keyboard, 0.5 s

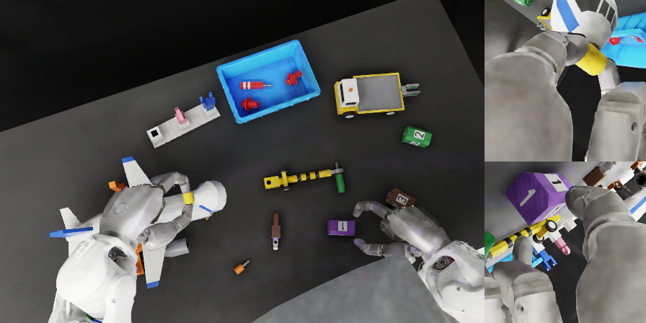R 243 960 58, -71 70 2, -3 0 -100, 44, tips -46 -72 198, -42 -125 197, -19 -80 96, 0 -82 92, 20 -87 81. L -96 815 100, 61 77 18, -29 0 96, 15, tips -39 89 192, -39 112 195, -17 78 100, 1 80 93, 21 83 84. Camera 998, 0 98 20, 100 0 0

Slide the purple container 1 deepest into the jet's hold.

R> a3 f8 s2 z3 L> x5
